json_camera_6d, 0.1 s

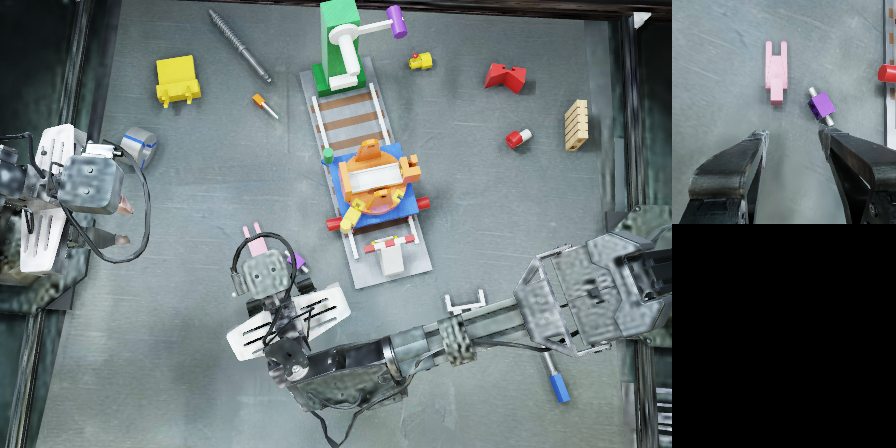R -76 87 897, -21 -43 88, 93 -37 5, 37. L -243 0 743, 51 25 82, 5 -96 26, 27. Camera 948, 1 -25 -97
{"right": {"position": [-0.076, 0.087, 0.897], "rotation": [-0.308, -0.825, -0.474, 0.927, -0.373, 0.046], "gripper": 0.037}, "left": {"position": [-0.243, 0.000, 0.743], "rotation": [-0.860, 0.094, 0.501, 0.048, -0.964, 0.263], "gripper": 0.027}}

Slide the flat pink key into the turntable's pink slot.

{"right": {"position": [-0.086, 0.083, 0.896], "rotation": [-0.273, -0.817, -0.508, 0.931, -0.356, 0.073], "gripper": 0.036}, "left": {"position": [-0.240, 0.003, 0.750], "rotation": [-0.877, 0.086, 0.473, 0.044, -0.965, 0.258], "gripper": 0.027}}
